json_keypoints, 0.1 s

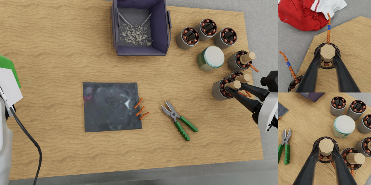R 288 -230 103, 62 49 -61, 62 -78 0, 18. L 354 274 94, 74 25 -62, 32 -95 0, 17. Camera 161 202 712, 18 -33 -93, -10 -94 32
{"right": {"points": [213.8, -288.8, 177.2, 275.9, -214.8, 103.4, 299.8, -244.8, 103.4]}, "left": {"points": [265.2, 244.5, 168.4, 360.4, 256.5, 94.1, 348.4, 292.1, 94.0]}}

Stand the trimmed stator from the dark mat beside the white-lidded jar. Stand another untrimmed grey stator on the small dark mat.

{"right": {"points": [212.6, -289.8, 165.9, 278.8, -220.8, 92.2, 294.7, -240.8, 92.2]}, "left": {"points": [259.4, 238.9, 168.4, 353.4, 252.3, 94.1, 346.9, 275.8, 94.0]}}
